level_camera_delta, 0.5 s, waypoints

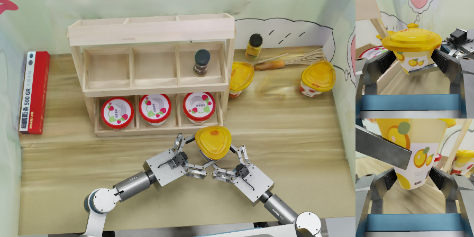R 97 1192 325, -65 24 72, 74 -2 67, 65. L 102 1150 316, 79 35 50, 53 1 -85, 76. Camera 1277, 0 95 32, 100 0 0

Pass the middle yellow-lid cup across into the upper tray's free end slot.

R501498500500500499528 L500500500500500500494
